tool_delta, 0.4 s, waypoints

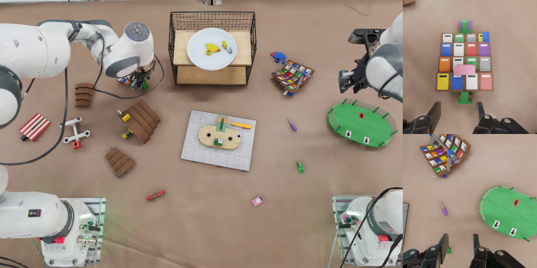R 432 784 407, 0 100 0, 100 0 1, 35. L -260 997 563, -19 98 8, 51 2 86, 48. Camera 1065, -3 95 32, 100 3 0

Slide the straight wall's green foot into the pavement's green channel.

R500500500500501500501 L499505528498500501500
